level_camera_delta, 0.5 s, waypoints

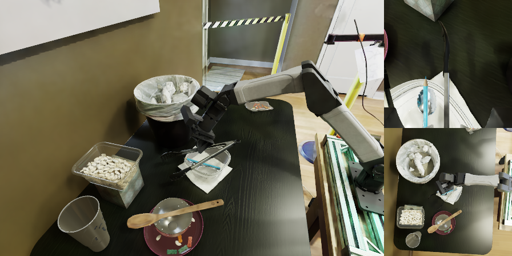R 11 531 566, -56 81 -14, -24 1 97, 35. Camera 637, -2 61 80, 100 4 0

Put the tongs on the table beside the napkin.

R501503500501500499499
